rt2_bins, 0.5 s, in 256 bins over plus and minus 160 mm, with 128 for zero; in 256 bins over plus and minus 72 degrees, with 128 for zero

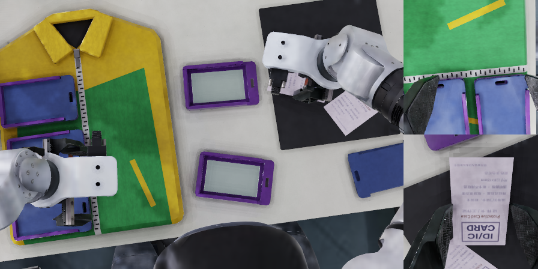R 301 -159 30, 10 23 -97, 94 -35 1, 52. L 183 158 73, -4 -34 -94, -100 9 1, 79. Camera 93 17 987, 15 -2 -99, -14 -99 0

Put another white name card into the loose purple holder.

0 58 190 129 128 128 135 128 128 128 128 128 128 128 6
